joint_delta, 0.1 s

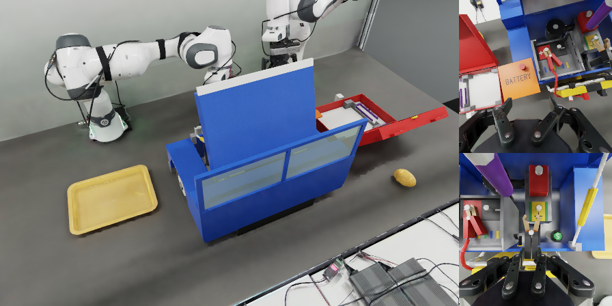R joints -18 58 92 -107 -69 94 90, 401 -64 256, 17 -3 -98, 1 -100 3, 30. L joints 68 46 -125 -139 53 107 -71, 350 220 322, 28 -1 -96, -18 -98 -4, 85. Camera 1335 -459 1077, -64 29 -71, 41 91 0

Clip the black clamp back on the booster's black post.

R543444493479485470573470 L403391591594439514467500
